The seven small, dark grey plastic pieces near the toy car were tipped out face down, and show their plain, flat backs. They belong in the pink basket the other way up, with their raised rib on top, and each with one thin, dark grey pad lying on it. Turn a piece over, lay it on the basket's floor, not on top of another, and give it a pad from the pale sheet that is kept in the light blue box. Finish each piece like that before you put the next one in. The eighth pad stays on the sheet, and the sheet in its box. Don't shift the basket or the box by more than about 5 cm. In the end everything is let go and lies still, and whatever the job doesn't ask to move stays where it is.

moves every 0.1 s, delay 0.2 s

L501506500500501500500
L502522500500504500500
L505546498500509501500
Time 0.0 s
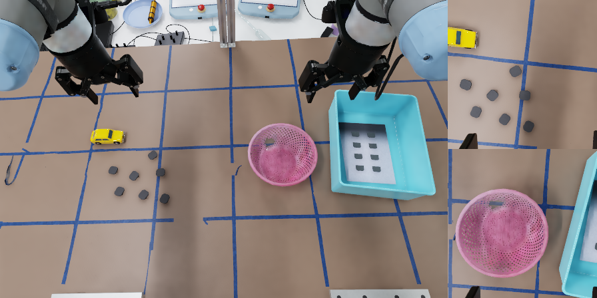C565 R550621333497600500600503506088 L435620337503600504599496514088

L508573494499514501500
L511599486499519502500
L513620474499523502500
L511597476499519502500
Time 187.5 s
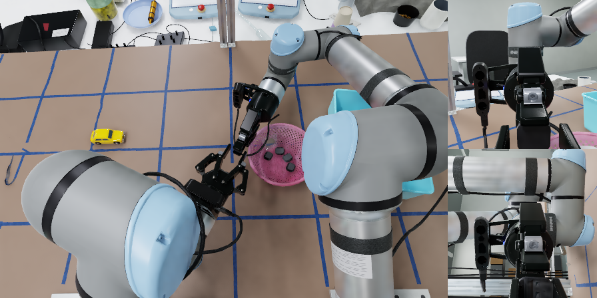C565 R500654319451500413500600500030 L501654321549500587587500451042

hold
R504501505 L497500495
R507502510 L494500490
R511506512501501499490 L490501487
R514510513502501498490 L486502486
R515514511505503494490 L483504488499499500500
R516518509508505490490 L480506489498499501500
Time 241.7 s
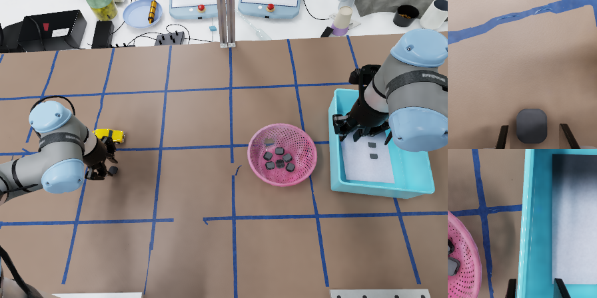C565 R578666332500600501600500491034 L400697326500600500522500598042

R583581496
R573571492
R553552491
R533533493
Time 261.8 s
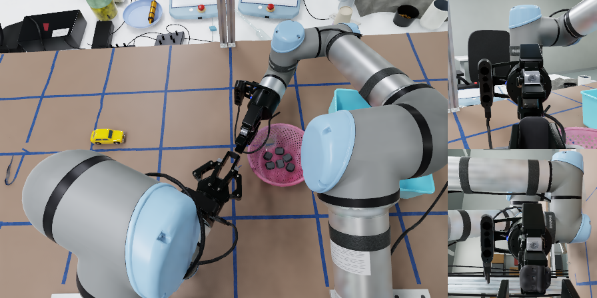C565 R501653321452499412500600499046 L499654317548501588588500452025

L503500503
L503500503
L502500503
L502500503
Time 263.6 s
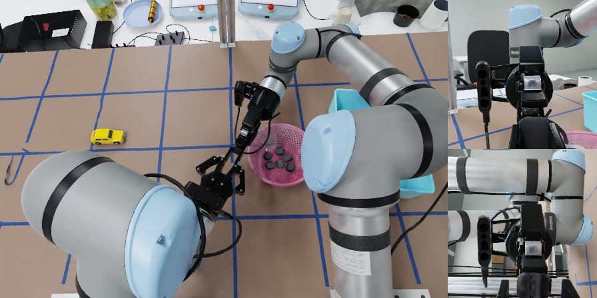C565 R501654321452499412500600499046 L501653320548500588588500452025

R499499498
R499499499500500500463
R499500499500500500471
R499500499500500500471
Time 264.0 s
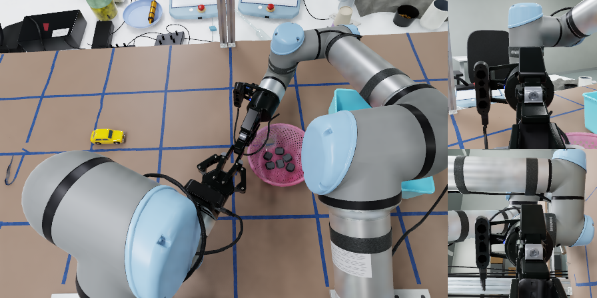C565 R500654320452500412500600500030 L501653321548500588588500452025

R499500499500500500471
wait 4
L500500500501500500517
L500500501501500500517
L500500501501500500517
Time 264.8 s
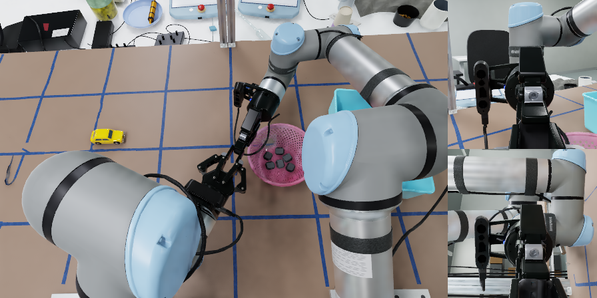C565 R500654320452500412500600500030 L501654321548501588588500452025

L500500500501500500517
L500500500500500500513
hold
hold
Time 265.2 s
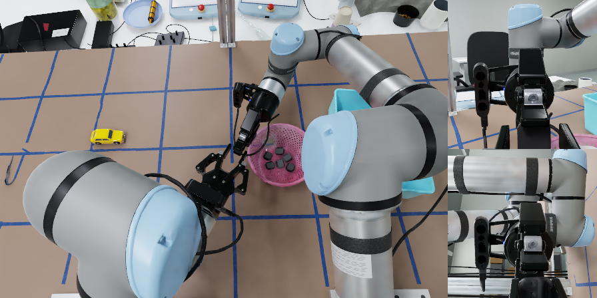C565 R500654320452500412500600500030 L501653321548500588588500452042

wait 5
R503500505 L497500495
R506501510 L494500490
R511505511500501499490 L490499488500500501500
R515509511501502497490 L486499486499500501500
R517512508503504494490 L483500488495500503500
R518515506505506491490 L481500489492500504500
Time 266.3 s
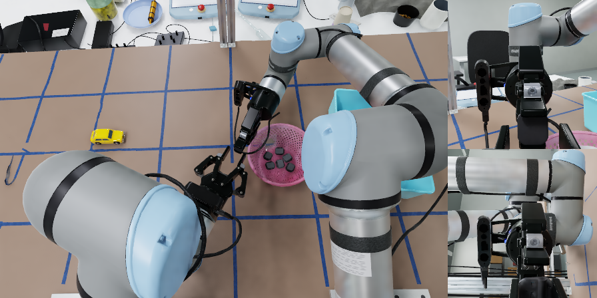C565 R501654321452500412500600500030 L500654320548500588588500452042

R518516503507508486490 L479501491486500507500
R518517501509511483490 L478502493482499509500
R518518500511513480490 L477502494478499511500
R518518499512514478490 L477502495476499512500
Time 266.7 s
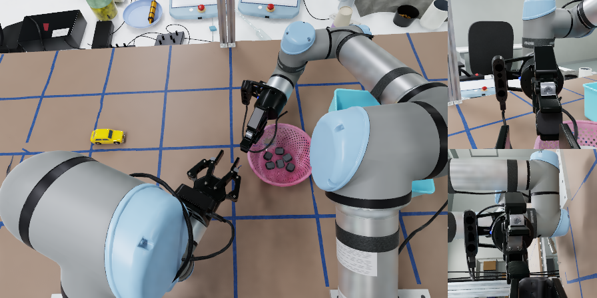C565 R505657323448507415507600504030 L496654317548508587588500452042

R517519499513515477490 L476502496475499512500
R517519498513515476490 L476503496474499513500
R517519498514516476490 L476503496474499513500
R518519498514516475490 L476503496474499513500
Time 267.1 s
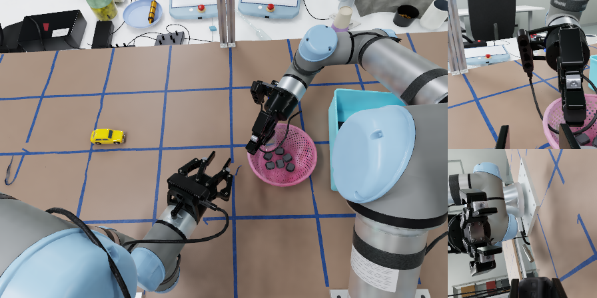C565 R509661322442524422526596511030 L490654316545529584588499453042

R518518499514516475490 L476502496474499513500
R518518499513516475490 L475502495473499513500
R518518499513516475490 L476501496473499513500
R519518499513516476490 L475500496473499513500
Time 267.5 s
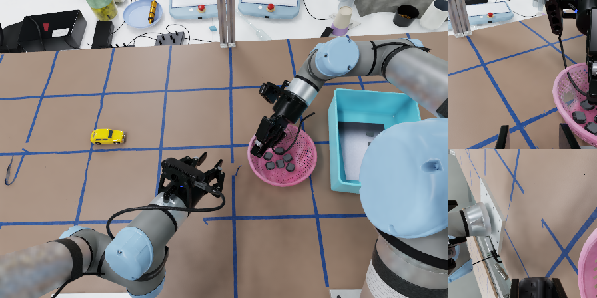C565 R513666322440545434547587517030 L485655316540552576589498454042

R519519498514516476490 L476500496474499513500
R519519498514515476490 L475499496474499513500
R519519498514515476490 L475499496474499513500
R519518499514515475490 L475499496474498513500
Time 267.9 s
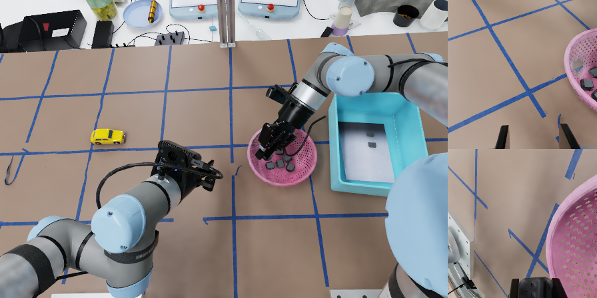C565 R517670321444564447566573518030 L479656315533572562589498455042

R518518499514516475490 L475499497474498513500
R518518499514516475490 L475499497474499513500
R519518499514516476490 L475498497474499513500
R519518498514516476490 L475498497473499513500
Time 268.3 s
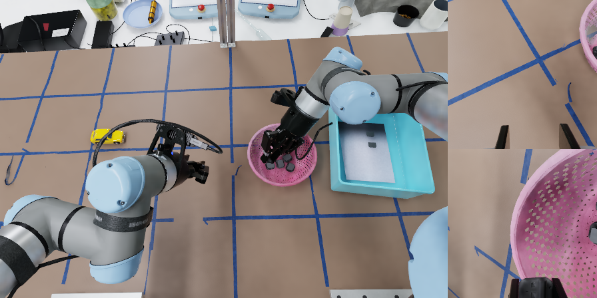C565 R522675321453580462581556517030 L473656314523586545590498457042

R519518498513516476490 L476498497473499513500
R518518498513516476490 L476499497473499513500
R517518499513515476490 L476499497476499512500
R516518499513515476490 L476499498478499511500
